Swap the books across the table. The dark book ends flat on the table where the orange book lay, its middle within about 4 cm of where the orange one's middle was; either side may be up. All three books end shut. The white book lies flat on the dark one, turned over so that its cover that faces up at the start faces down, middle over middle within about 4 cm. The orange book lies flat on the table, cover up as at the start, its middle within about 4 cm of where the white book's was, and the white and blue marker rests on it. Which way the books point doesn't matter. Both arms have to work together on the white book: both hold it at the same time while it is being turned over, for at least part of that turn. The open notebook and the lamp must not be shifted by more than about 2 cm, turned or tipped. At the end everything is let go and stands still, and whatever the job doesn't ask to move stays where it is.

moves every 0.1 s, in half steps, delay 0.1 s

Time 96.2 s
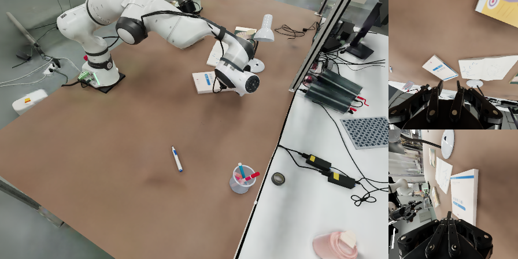C553 R547681480479556580510582444000e457598457 L521665550546578458548518586044e513555678

R527554457491502491500 L514540461487456531507
R525556458491502491500 L514540461487456531500
R524562463494502492500 L514540461487456531507
R522566468494502492500 L514540461489456531500
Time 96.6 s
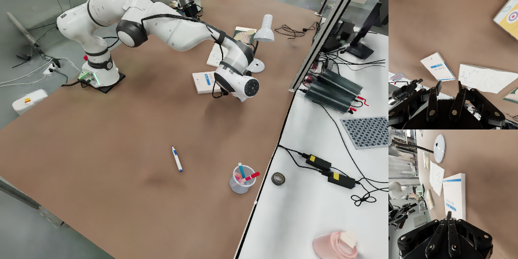C553 R550687473483562577510579439000e457600456 L524668547542582462526529592051e514557675

R516554483496500493500 L514542461488456529507
R512540494 L514542461488456529500
R509524500 L514544461486456530508
R507516501501494497500 L515544463486454530500
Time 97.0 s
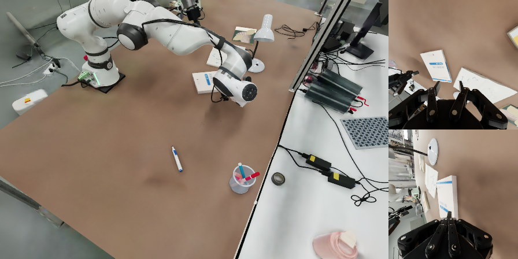C553 R551693470486564575510577437000e458603455 L526671544538586465501537593059e516560672

R505512502501494497500 L515542463486454530508
R506514503501494497500 L516542465487454527500
R505514506 L516542465487454527507
R504510507 L516544465487454527500
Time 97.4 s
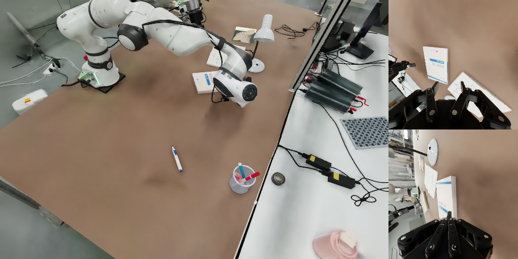C553 R552694469487565575511576436000e458604456 L528674542534588467476542587067e517563669

R500504504 L517544464487454527507
L517544464487454527500
R496494497 L519546463485454528507
R495494496 L520546465485454528500
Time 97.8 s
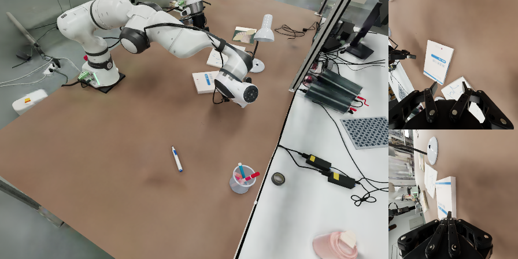C553 R552696470485564575512577437000e459607456 L529677539529590467452543576074e518565667

R496496497 L520546465487454527507
R496498500 L521546467487454527500
R496498502 L521546467486454525508
R496498502 L521546467486454525500
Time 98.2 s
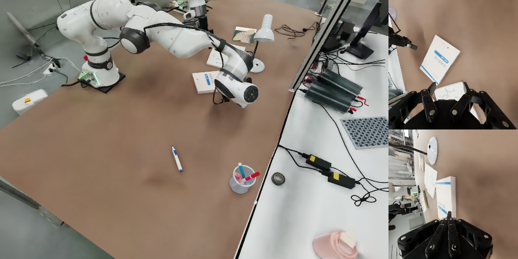C553 R552695470485564575512577437000e459607456 L531681536524591467431540560081e520568664

R496498502 L520548469486454525507
R496498502 L520548469487454527500
R496498502 L520550469487454527500
R496498502 L520550469487454527500
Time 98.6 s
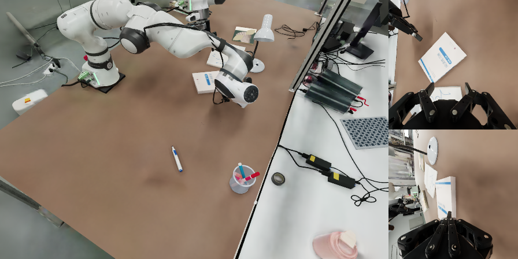C553 R552695470485564575512577437000e459607456 L533684534520591465415534540088e521571662

R496498502 L520550469487454527500
R496498502 L518552470487454527500
R496498502 L519552472490454528500
R498496501 L519552472490454528500
